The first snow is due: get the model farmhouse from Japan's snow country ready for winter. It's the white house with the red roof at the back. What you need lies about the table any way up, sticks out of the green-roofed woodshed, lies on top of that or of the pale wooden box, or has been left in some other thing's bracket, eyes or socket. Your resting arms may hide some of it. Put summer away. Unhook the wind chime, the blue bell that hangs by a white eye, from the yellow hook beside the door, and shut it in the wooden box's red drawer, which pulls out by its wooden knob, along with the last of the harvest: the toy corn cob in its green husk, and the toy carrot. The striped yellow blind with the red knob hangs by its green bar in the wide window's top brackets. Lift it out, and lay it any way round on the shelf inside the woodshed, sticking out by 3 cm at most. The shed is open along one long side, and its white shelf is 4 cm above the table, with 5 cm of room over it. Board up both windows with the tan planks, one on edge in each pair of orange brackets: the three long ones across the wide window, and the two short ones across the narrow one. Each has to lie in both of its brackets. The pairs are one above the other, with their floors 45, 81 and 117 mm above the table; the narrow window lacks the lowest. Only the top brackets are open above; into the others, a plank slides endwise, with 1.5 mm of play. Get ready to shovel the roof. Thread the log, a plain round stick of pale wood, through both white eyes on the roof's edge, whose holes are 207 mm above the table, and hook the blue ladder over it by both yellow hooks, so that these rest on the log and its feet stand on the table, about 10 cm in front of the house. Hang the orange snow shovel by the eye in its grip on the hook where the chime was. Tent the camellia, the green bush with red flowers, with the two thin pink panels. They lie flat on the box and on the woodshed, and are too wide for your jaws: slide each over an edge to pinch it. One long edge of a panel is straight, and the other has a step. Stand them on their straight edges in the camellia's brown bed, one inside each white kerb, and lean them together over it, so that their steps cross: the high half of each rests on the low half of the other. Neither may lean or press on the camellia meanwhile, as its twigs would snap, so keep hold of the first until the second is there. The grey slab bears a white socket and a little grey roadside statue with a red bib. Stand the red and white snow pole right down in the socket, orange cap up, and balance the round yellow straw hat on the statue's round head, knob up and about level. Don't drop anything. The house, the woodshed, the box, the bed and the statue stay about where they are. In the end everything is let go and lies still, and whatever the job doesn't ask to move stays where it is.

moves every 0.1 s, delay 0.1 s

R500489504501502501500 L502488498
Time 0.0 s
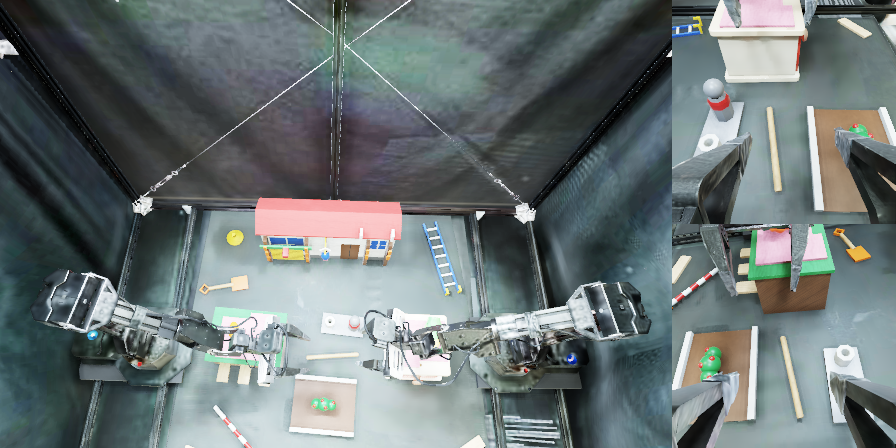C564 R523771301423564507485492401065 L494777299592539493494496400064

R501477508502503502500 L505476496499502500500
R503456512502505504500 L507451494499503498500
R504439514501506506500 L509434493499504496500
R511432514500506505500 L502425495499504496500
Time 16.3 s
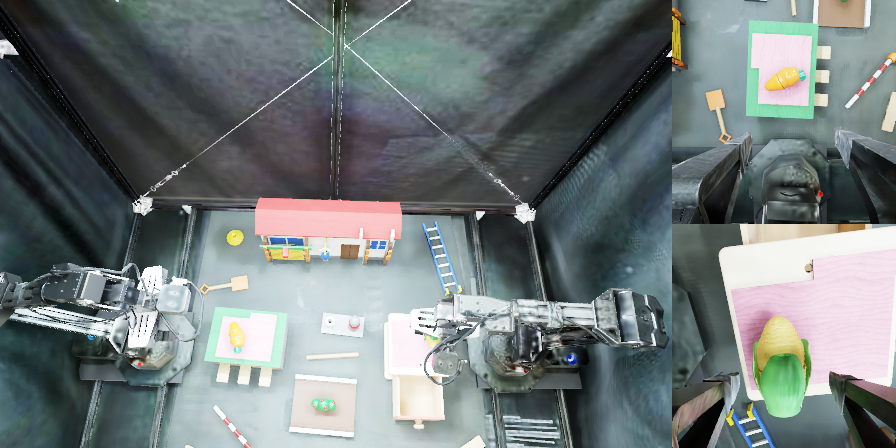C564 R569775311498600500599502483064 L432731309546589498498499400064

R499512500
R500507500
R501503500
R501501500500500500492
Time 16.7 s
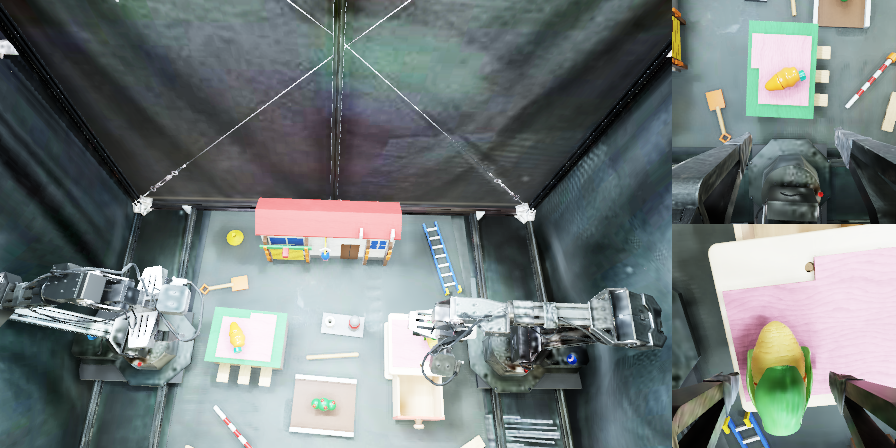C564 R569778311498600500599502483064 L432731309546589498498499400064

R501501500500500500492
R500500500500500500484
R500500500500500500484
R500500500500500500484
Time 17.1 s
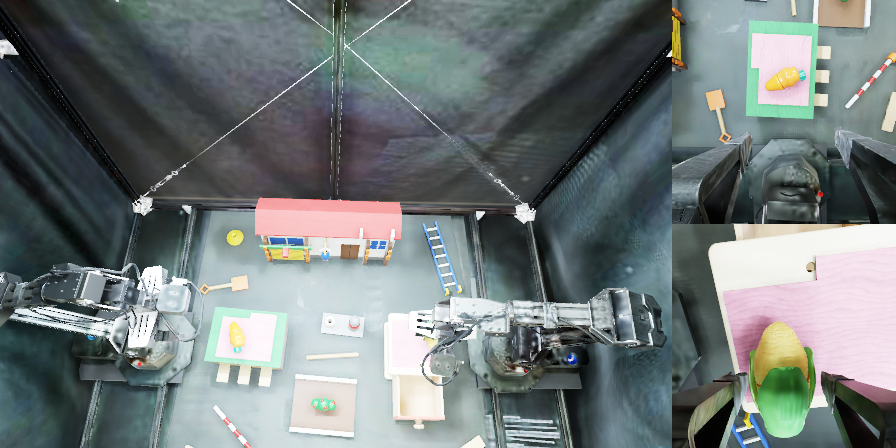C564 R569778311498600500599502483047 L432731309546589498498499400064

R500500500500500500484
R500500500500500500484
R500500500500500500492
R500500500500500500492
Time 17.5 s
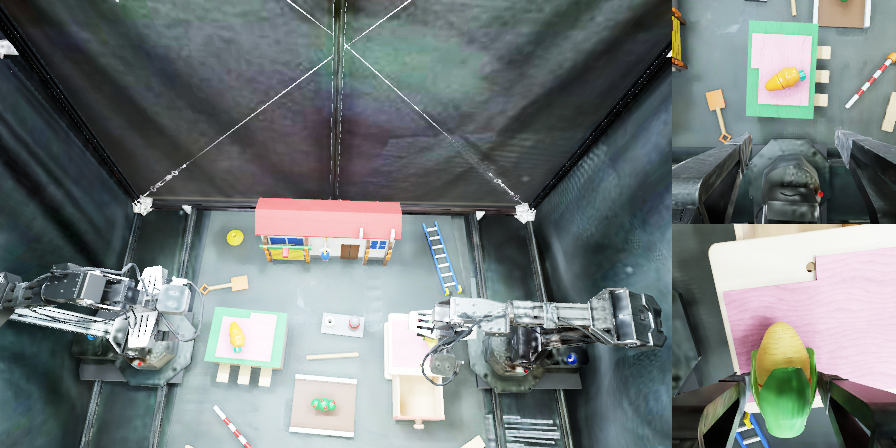C564 R569778311498600500599502483045 L432731309546589498498499400064

R500500500500500500492
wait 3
R500493500
R500486500
R499475499
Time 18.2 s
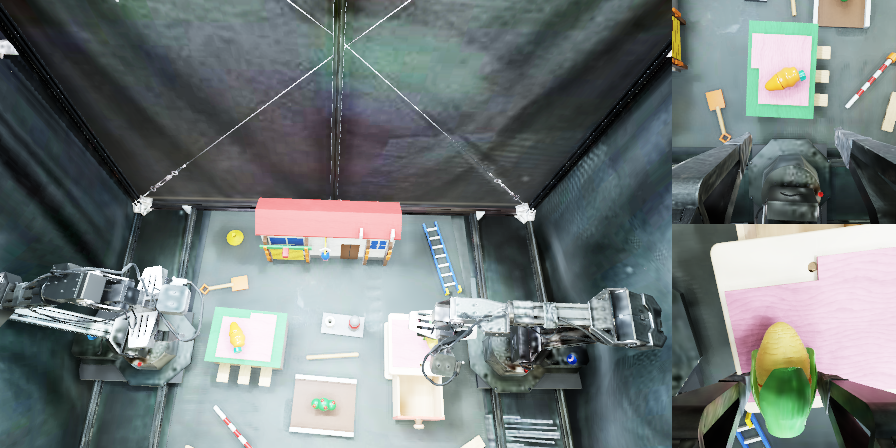C564 R570777311500600499599500483045 L432731309546589498498499400064

R496466499
R492473487502500505490
R489484476504499507490
R483498456505496511490
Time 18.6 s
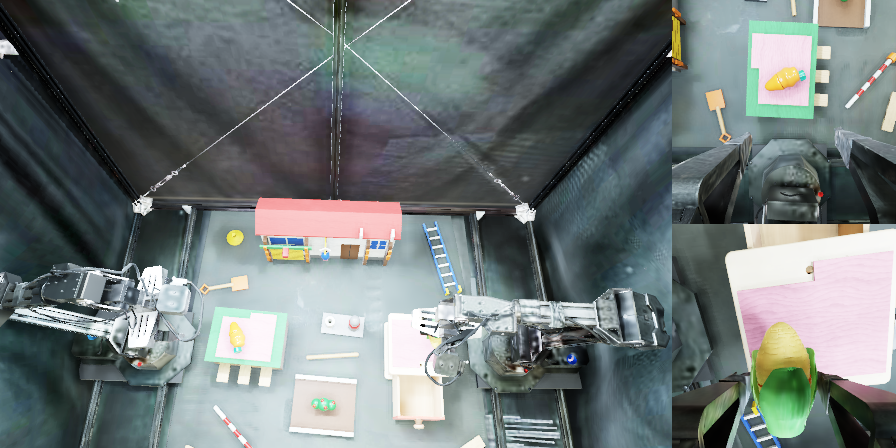C564 R569770308498600501598503482045 L432731309546589498498499400064

R479506444505494515490
R479513436503492517490
R480516434501490517490
R482522445498491514490
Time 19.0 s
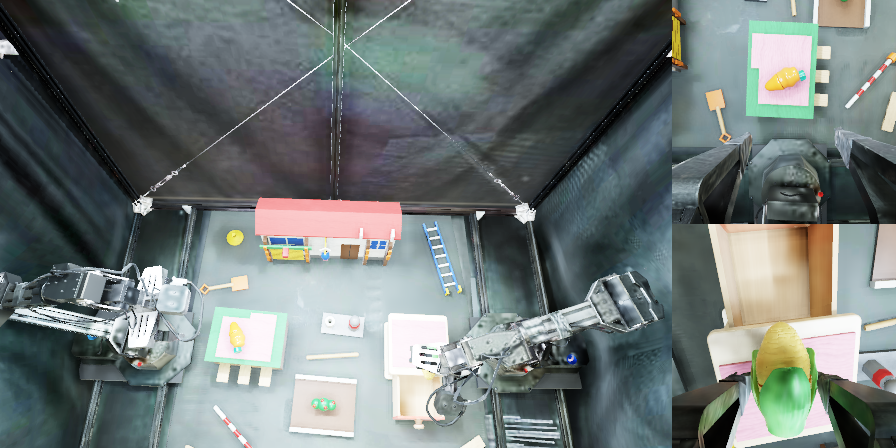C564 R562774288479598505597521489045 L432731309546589498498499400064

R485527456497492512490
R489530477498496507490
R493531489499498504490
R495527497
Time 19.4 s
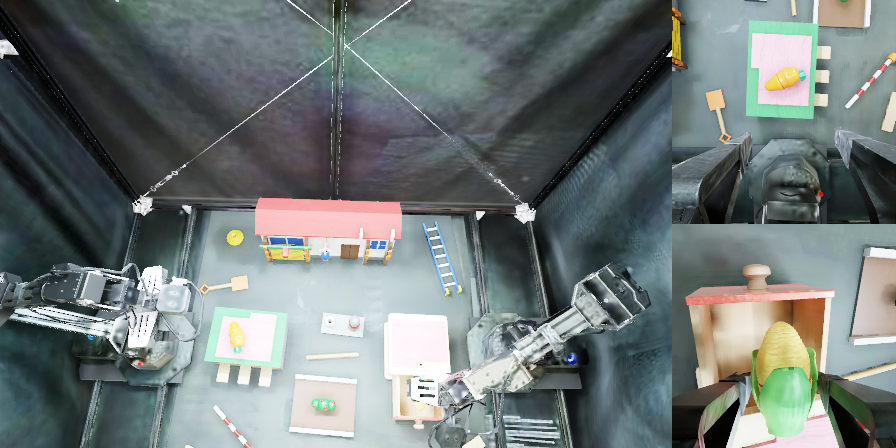C564 R558784277470595501595530495045 L432731309546589498498499400064

R495525498
R494522499
R495521499
R495516500
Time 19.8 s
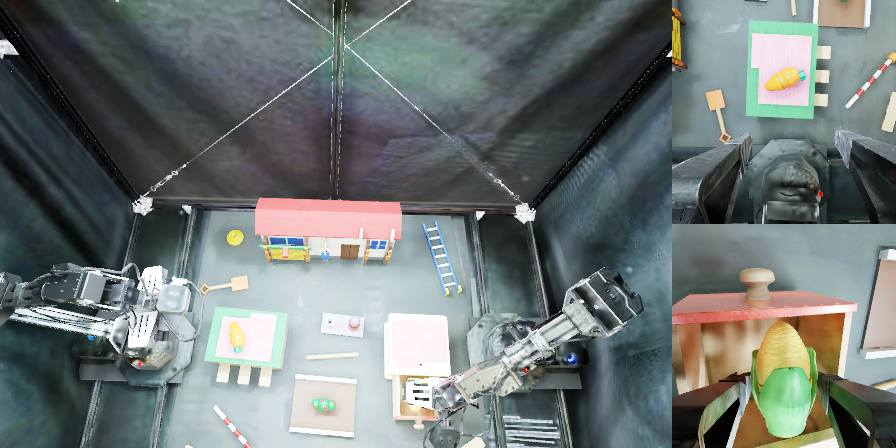C564 R557792277469595501595531496045 L432731309546589498498499400064

R496512500
R497506500
R498502500
hold
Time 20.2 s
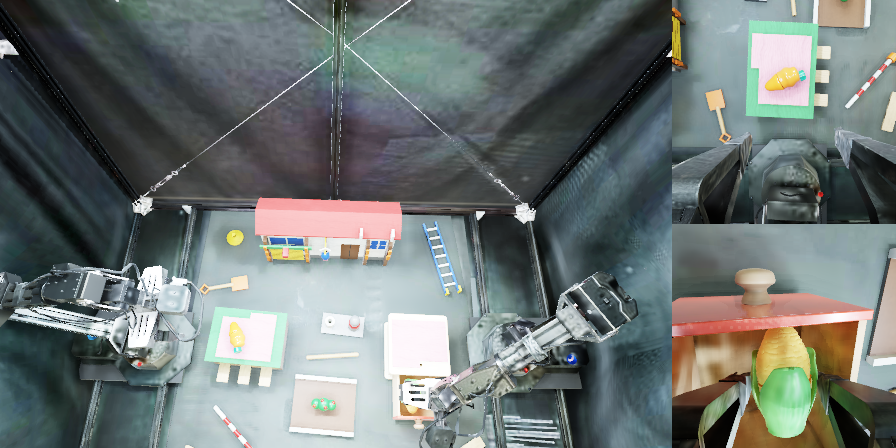C564 R556795277469595501595531496045 L432731309546589498498499400064

hold
hold
R499499500500501500514 L503507500502506502500
R500500500500501500508 L505514500505511504500
R502492500 L509525501508518508500
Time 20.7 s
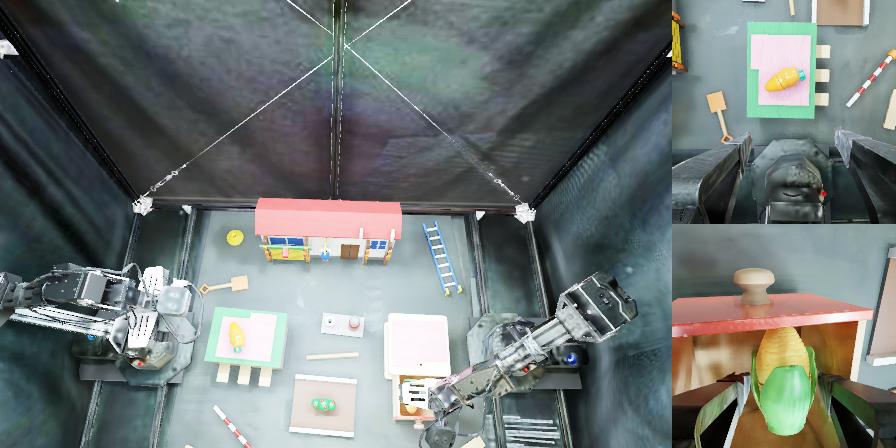C564 R556795277469595501595531495054 L433732309545589498491502400064

R505484500 L512533501511523511500
R508470501498503501500 L514539501511527513500
R509459501497506502500 L514540500511528513500
R511453505494516503500 L513540500510529512500
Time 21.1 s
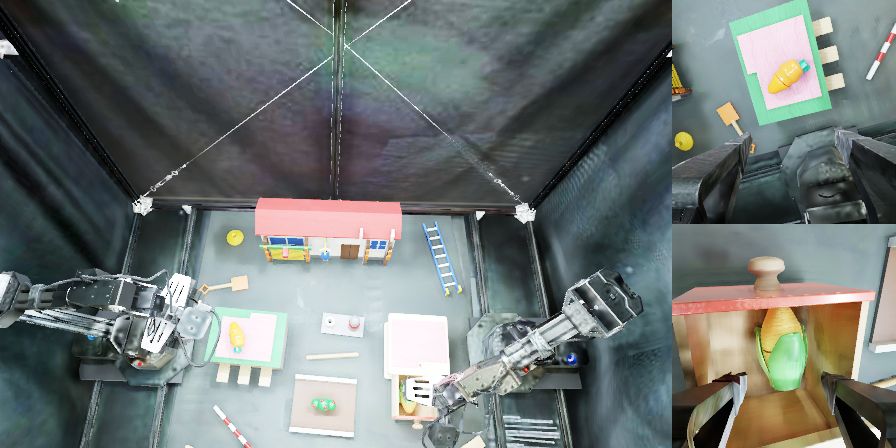C564 R559789279470595502595530491053 L438743309532595498459512410064

R512452510491525504500 L513540500509530512500
R513451514489530505500 L513539500508531512500
R513451516488531505500 L512539500507531513500
R513450518488531505500 L512539500505531513500
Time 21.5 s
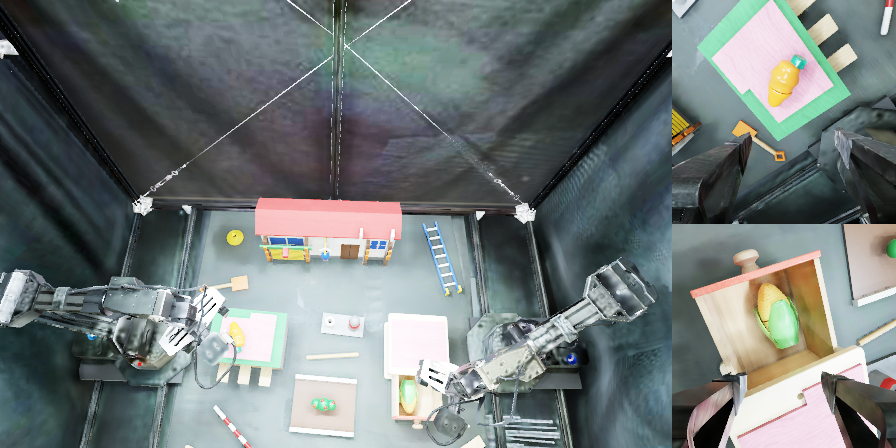C564 R565774284467594503584531456053 L443757308517599499426512434064

R513450518487531505500 L512539500504530513500
R514449519487531505500 L510534500503526511500
R514448519487531505500 L507529500502522510500
R515448519487531505500 L505521500501516507500
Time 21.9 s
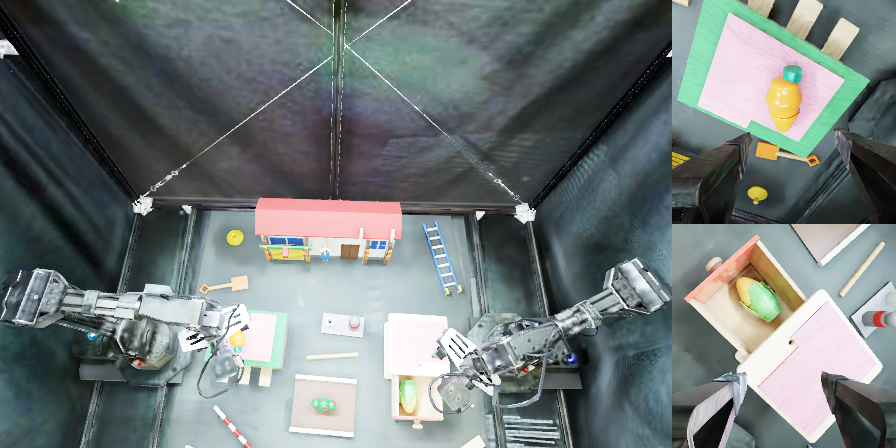C564 R571758291464593502559525423053 L448769308503600500407503464064

R515447520486531506500 L502516500501512506500
R515447521486530506500 L500509501500506503500
R516446522486530506500 L498505501
R514452519488526505500 L497502500
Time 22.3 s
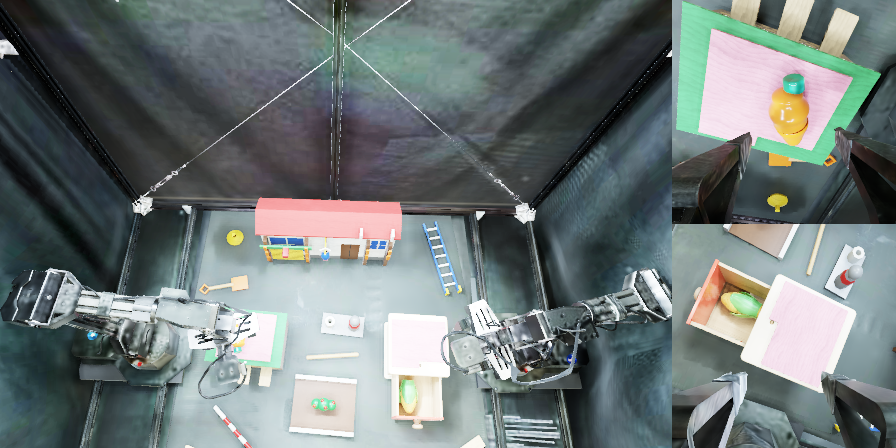C564 R577741299459591502523513404053 L449772308499600501403500474064

R512458516489523505500 L496502500
R508468511492516504500 L496502500
R505475508494511503500 L497501500
R502484504497506502500
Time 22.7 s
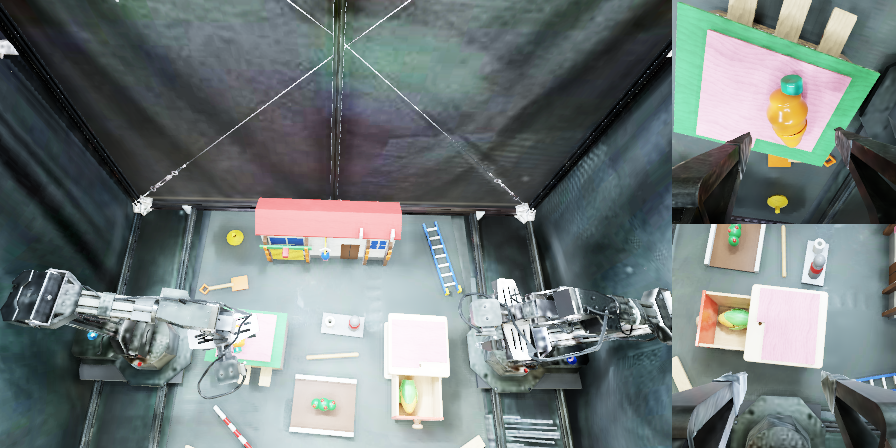C564 R581730304456590503500503400053 L448773308498600501403499474064

R500491501
R498494499
R498495498
R498495498
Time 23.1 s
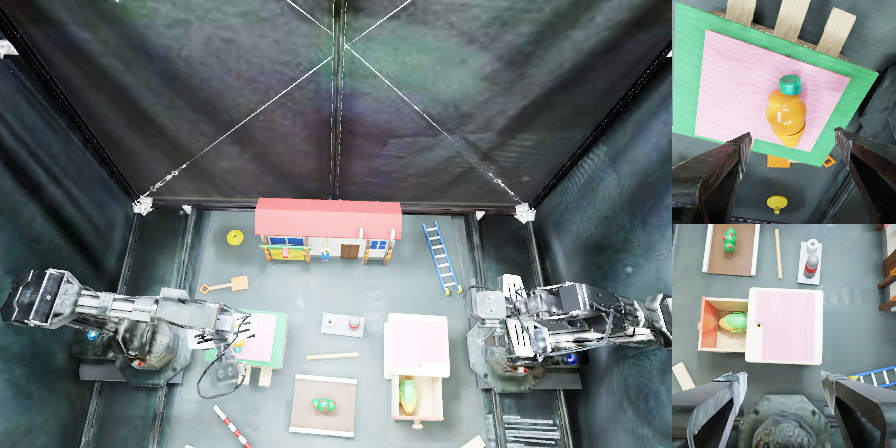C564 R581729304455589503496501400053 L448773308499600501403499474064

R497494498
R498496499
hold
hold
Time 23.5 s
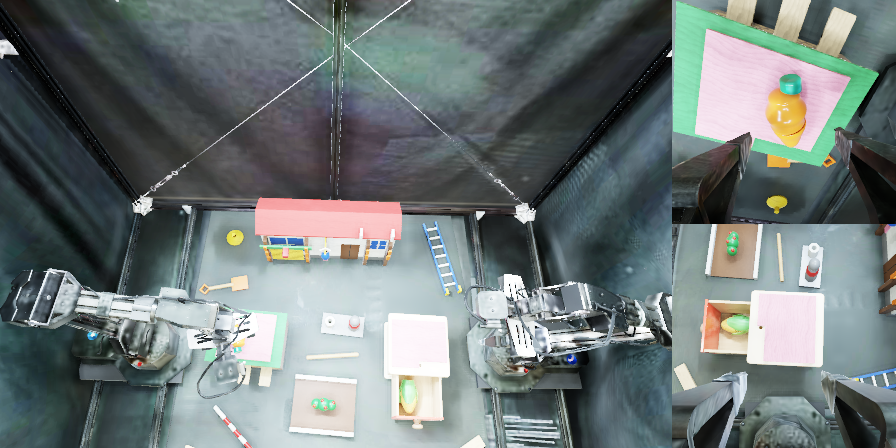C564 R581728304454589503497501400053 L448773308499600501403499474064

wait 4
L502509501
L504518503
L504523503
L502523502500501501500
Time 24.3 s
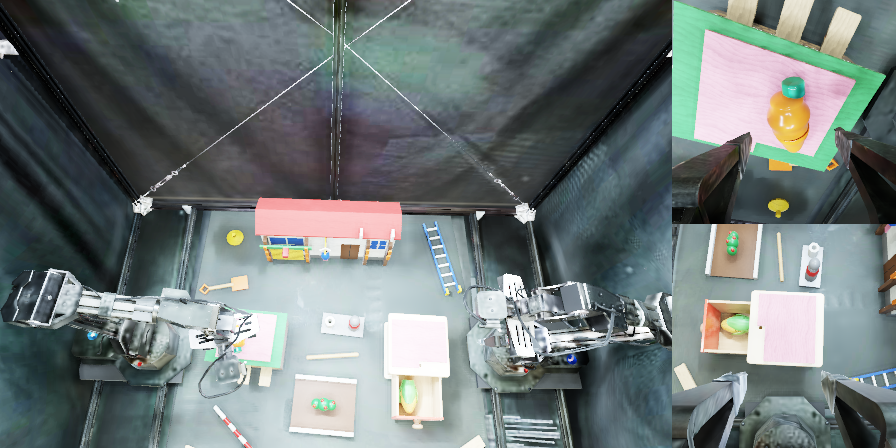C564 R581728304454589503497501400053 L449777308500600501403500474064

L500518501
L500514501
L500508501
L500505500
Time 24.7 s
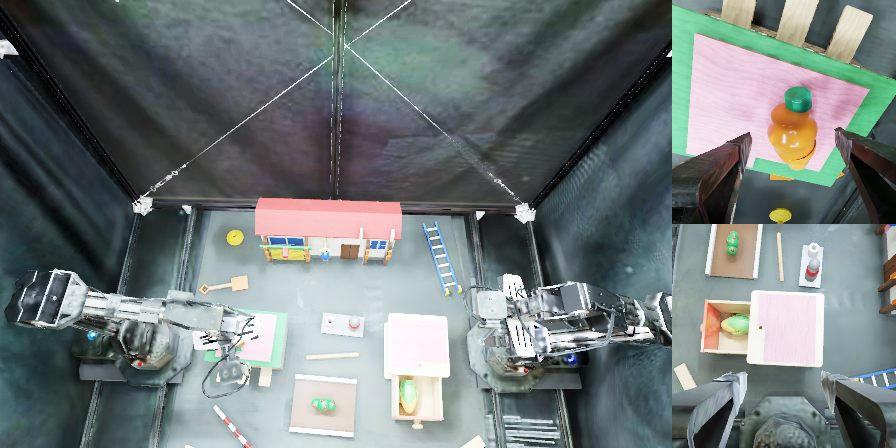C564 R581728304454589503497501400053 L449781309499600500403499475064

L500503501500500501492
L500503501500500501492
L500503500500500501484
L500502500500499501484
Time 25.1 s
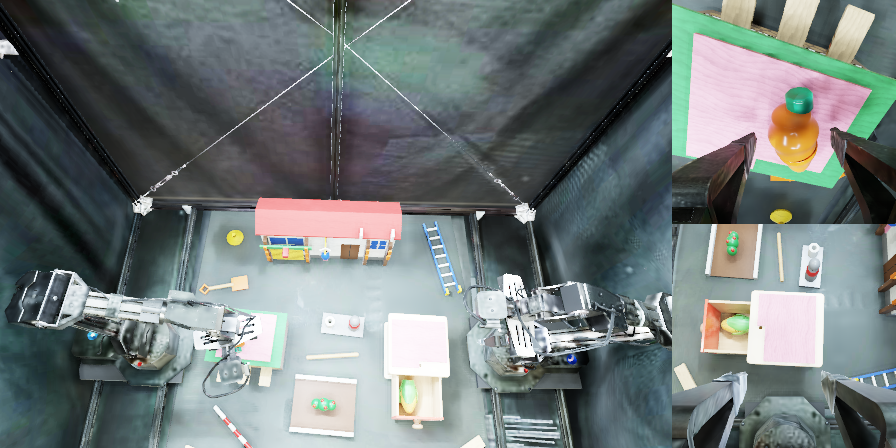C564 R581728304454589503497501400053 L449782309499600500403499475052

L499502500500499501484
L500501500500500500484
L500500500500500500484
L499500500500500500484
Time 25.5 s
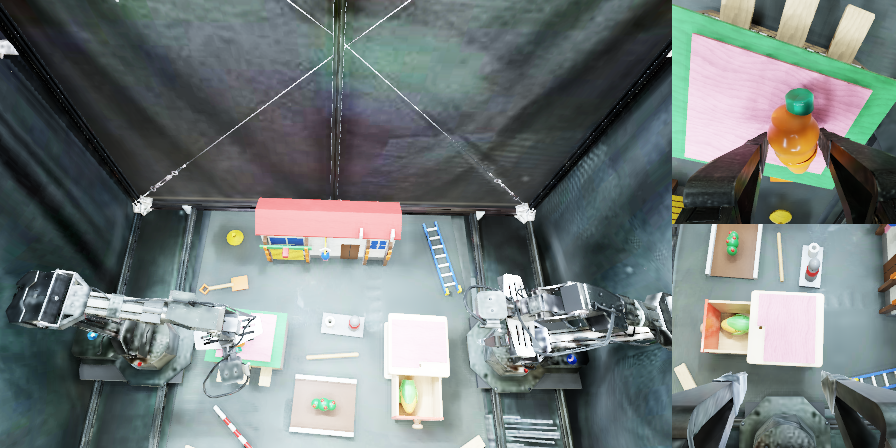C564 R581728304454589503497501400053 L449782309499600500403499475036

L499500500501500500484
L499500500500500500492
L500500500500500500492
L500500500500500500492
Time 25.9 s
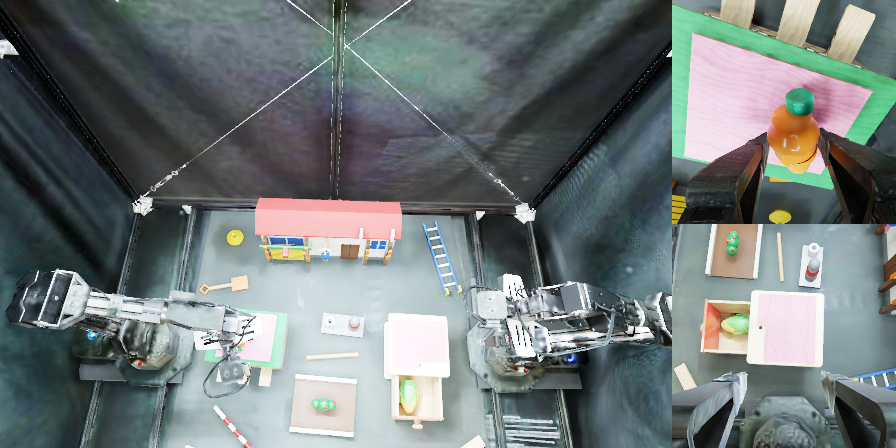C564 R581728304454589503497501400053 L449782309499600500403499475035

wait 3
L500494500
L500488500
L501476500
L504466500
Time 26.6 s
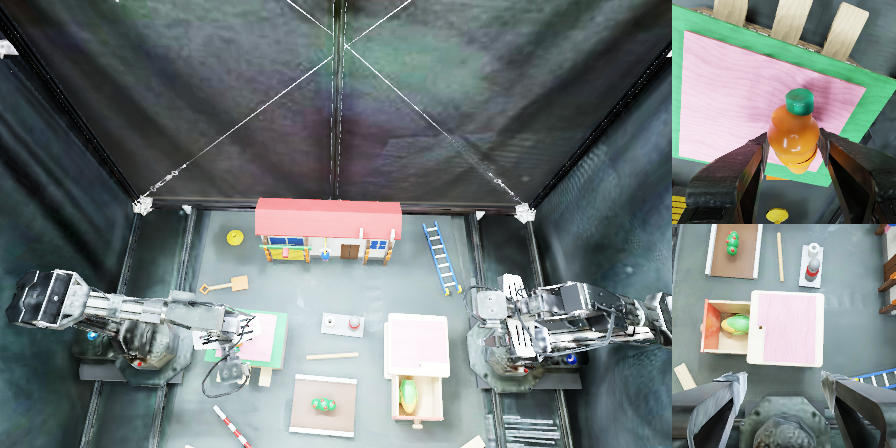C564 R581728304454589503497501400053 L448780309496600501403497475035

L514467502500506498490
L522472505499512498490
L537481511499521498490
L547487515499527499490
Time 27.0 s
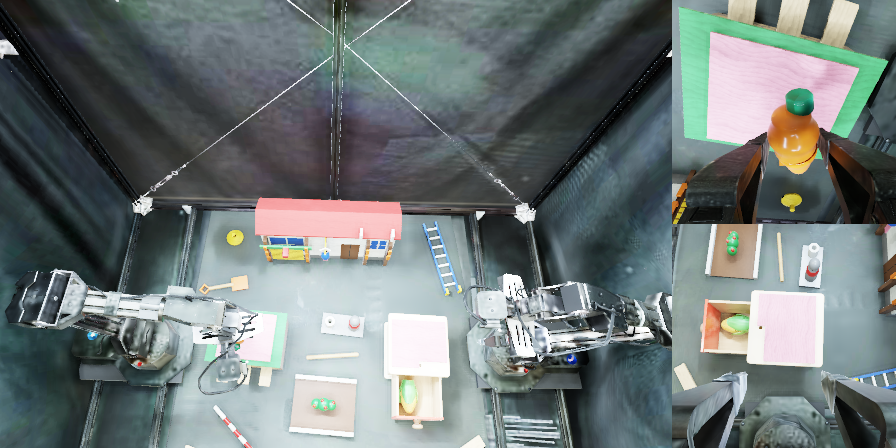C564 R581728304454589503497501400053 L453772310497600501401497490035

L554493519498530499490
L555495522498531498490
L555499526498531498490
L554500528498532498490
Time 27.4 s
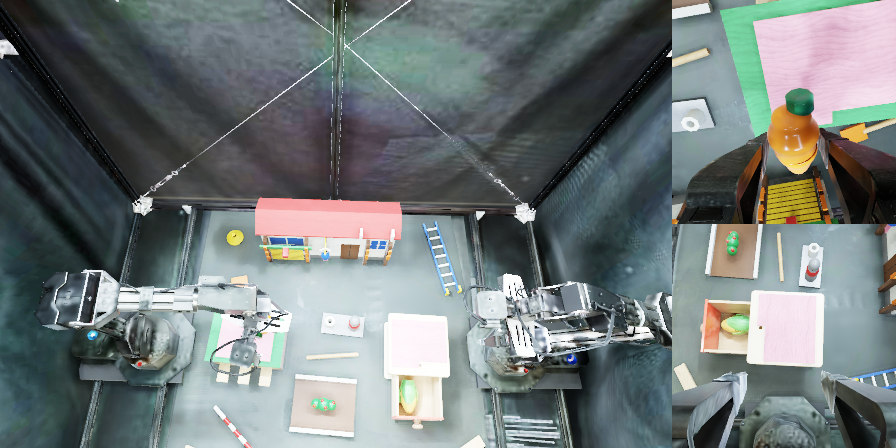C564 R581728304454589503497501400053 L471772317496600500405496531035

L552506531498532498490
L550510533499532497490
L542526530499525497490
L535539525499519497490
